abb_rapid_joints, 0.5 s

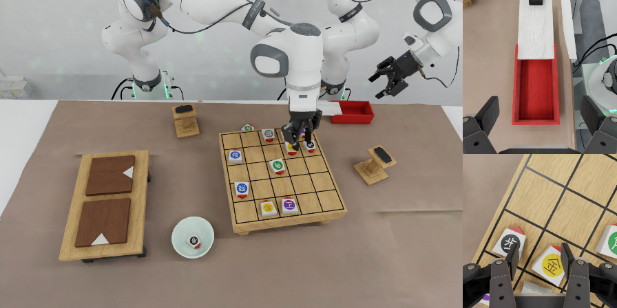R joints 34 29 20 -83 -17 124 25, 491 173 159, 23 16 -96, 58 -81 1, 50. L joints 13 -47 25 -160 -10 97 124, 220 476 140, -1 -55 -84, -100 1 0, 87. Camera 1052 -54 873, -59 1 -81, 0 100 2
T_ROB_R: MoveAbsJ [34.3,28.7,19.6,-83.0,-17.4,124.3,24.5], vmax, fine, tool0;
T_ROB_R: g_MoveTo 49.9;
T_ROB_L: MoveAbsJ [12.8,-47.3,24.7,-159.9,-10.0,97.2,123.6], vmax, fine, tool0;
T_ROB_L: g_MoveTo 86.7;

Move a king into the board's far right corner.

T_ROB_R: MoveAbsJ [36.2,35.0,13.5,-71.9,-21.5,121.7,35.2], vmax, fine, tool0;
T_ROB_R: g_MoveTo 49.8;
T_ROB_L: MoveAbsJ [12.8,-48.0,24.7,-160.6,-10.0,97.5,123.5], vmax, fine, tool0;
T_ROB_L: g_MoveTo 87.6;
